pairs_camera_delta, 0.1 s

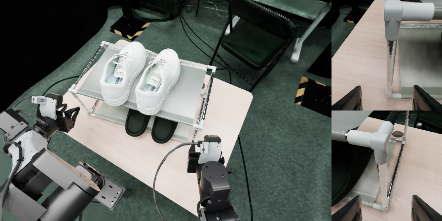R 117 111 584, 1 -60 80, 100 2 0, 51. L -356 -9 659, 24 -55 80, 96 23 -13, 51. Camera 713, 0 -47 -88

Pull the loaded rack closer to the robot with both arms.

R: position x=+1 y=+13 z=-3 rotation rx=-1.8 ry=+0.7 rz=+0.2 grip=+1 | L: position x=+3 y=+3 z=-13 rotation rx=+0.3 ry=+1.3 rz=+1.1 grip=+1
